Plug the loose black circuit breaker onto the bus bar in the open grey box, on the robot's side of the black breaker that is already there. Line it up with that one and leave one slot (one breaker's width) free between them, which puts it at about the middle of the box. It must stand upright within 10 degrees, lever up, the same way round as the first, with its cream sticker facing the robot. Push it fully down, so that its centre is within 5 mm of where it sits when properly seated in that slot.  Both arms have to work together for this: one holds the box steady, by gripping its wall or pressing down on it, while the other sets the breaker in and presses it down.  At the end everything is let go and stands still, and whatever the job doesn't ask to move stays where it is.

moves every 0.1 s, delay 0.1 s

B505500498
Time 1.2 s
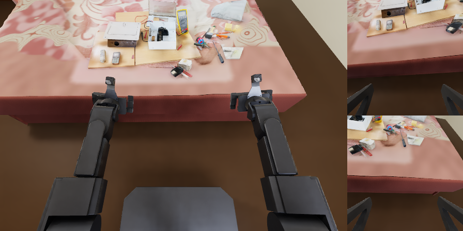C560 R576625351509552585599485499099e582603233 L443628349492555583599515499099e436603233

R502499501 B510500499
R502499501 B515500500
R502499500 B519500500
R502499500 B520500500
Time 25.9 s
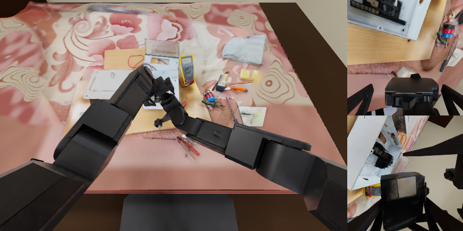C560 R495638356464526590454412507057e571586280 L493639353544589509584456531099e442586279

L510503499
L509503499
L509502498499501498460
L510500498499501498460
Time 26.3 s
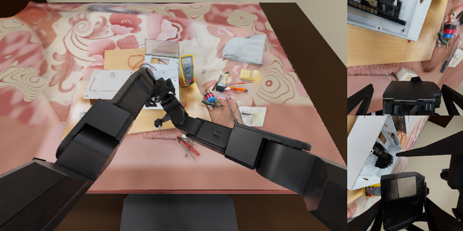C560 R495638355464526590454412507057e571586280 L493641353544589509584456530084e443586280

L508499498499501498475
L505501497499500499485
L505501497499500499485
L505501497499500499485
L505501498
L505501497
L505500498
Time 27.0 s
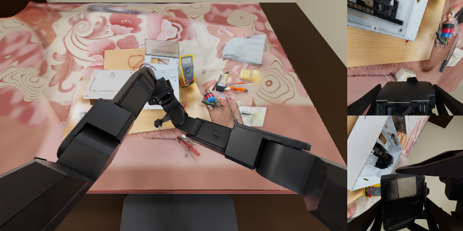C560 R495638355464526590453412507057e571586280 L494640354544589509584455530074e444586280

L504500498
L504500498
L504500498
L504499499
L504499499
R500500500500500500514 L503499499
R500500500500500500512 L503499499
R502501497500500500514 L503499499
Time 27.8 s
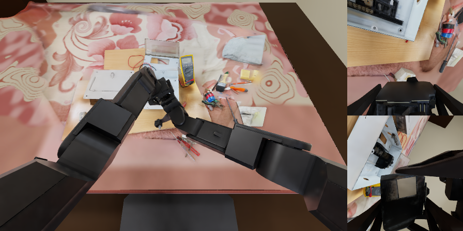C560 R495638356464526590454412507066e572586280 L496640353545589509584454530074e444586280

R504501493500500499506 L498500501
R505499482 L494500501
R506496472 L494500501
R507496468499498502496 L491506515502502506490
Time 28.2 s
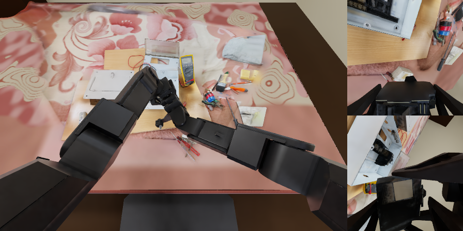C560 R498635353466524591453412506071e575586279 L497640353546588508584454530074e446584282

R505499466499498502495 L488511528504505511490
R501501471 L487510528502503511490
R500505483494498503493 L493506529502503509490
R502510492491499506493 L493511531503505511490
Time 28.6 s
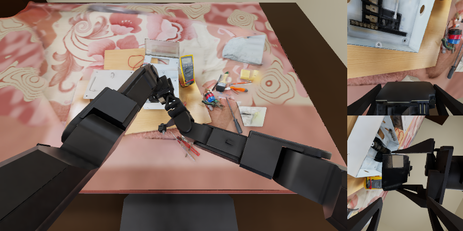C560 R500633347464524590456411506063e581587276 L493645363535593511590463522074e450577290

R504509496492501505500 L492510525501503510490
R508511499491502505493 L491506516499501508490
R507506499489501507493 L490507511500501507490
R508510498493501504500 L491506504498500505490
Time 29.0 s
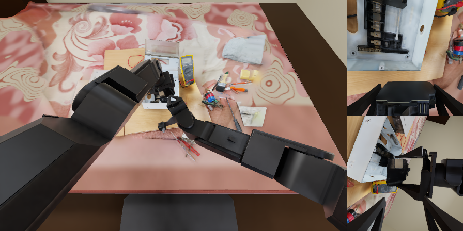C560 R502634349464532588464409518052e583587275 L491648371525596511595473518074e458565301

R505503500494500506493 L494499509501501503490e513481514
R501512498494500504493 L497501510502501502490e512486512
R501511497 L491503507501502508490
R502506498495500503500 L499498509501500501490
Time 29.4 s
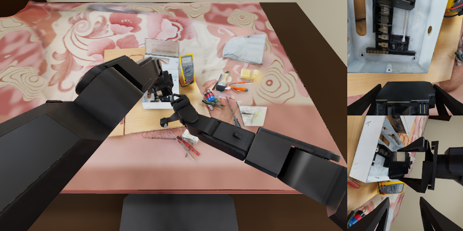C560 R503632350463534586469408523045e585586275 L490647372521597511596477516074e462558304

R503508498495500503500 L500499509
R502507499 L500500509
R499511497 L501502507
R501501501495500503492 L499495510502501502490
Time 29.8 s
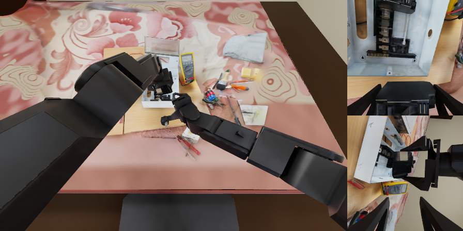C560 R504631350463536585472408527045e587585275 L490645374521597512596477516074e462556305

R501501501495500503492 L499495510502501502490
R501499502 L501496510
R500507499 L502500507
R502503501496500504500 L501497509502501503490
